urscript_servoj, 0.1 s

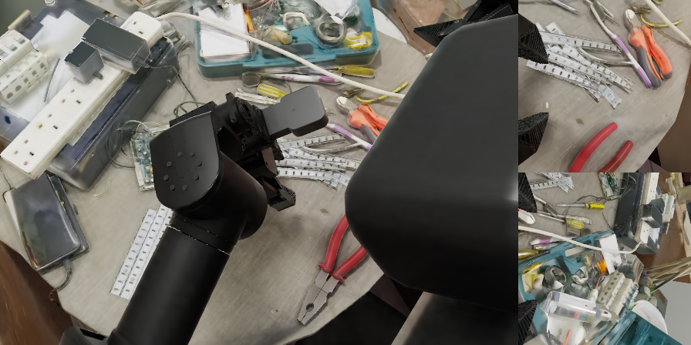R joints 34 -9 -60 -139 -5 43 73, 271 -451 181, 77 29 -57, 37 -93 3, 95. L joints -46 12 -73 -105 -24 41 -81, 290 -150 59, -22 -38 -90, -78 62 -7, 59. Camera 114 161 821, 25 -35 -90, -81 -59 0
servoj([0.5927, -0.1580, -1.0472, -2.4289, -0.0907, 0.7454, 1.2734]) # right
rq_move(0) # right
servoj([-0.7991, 0.2115, -1.2717, -1.8265, -0.4194, 0.7099, -1.4179]) # left
rq_move(95) # left

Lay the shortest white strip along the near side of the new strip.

servoj([-0.8236, 0.1702, -1.2942, -1.7575, -0.4012, 0.6280, -1.4147]) # left
rq_move(93) # left
